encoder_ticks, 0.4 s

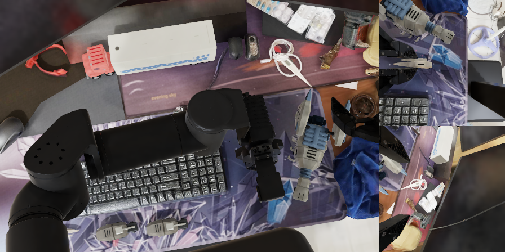R joints 26 -12 -31 -155 -4 71 43, 373 -327 201, 78 24 -58, 29 -96 -1, 108. L joints -63 7 -95 -88 -21 -6 -74, 264 -142 43, -20 -15 -97, -5 99 -14, 22. Camera 167 36 1088, 19 -3 -98, -17 -99 0
2338,1910,1690,284,2006,2852,2533,108,1326,2129,970,1047,1806,1976,1206,22

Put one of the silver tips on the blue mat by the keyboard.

2338,1910,1690,284,2006,2852,2533,108,1331,2129,967,1047,1802,1978,1207,0
